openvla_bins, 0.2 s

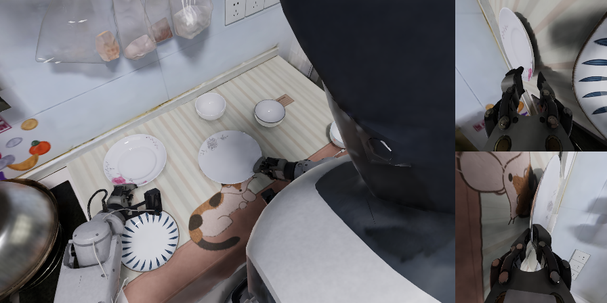R 95 50 883, -79 -8 61, -43 -65 -63, 4. L -304 122 819, -5 -37 93, 4 93 37, 25. Camera 815, 0 -54 -84

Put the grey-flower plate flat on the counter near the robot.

128 122 115 130 126 129 0 128 128 128 128 128 128 51
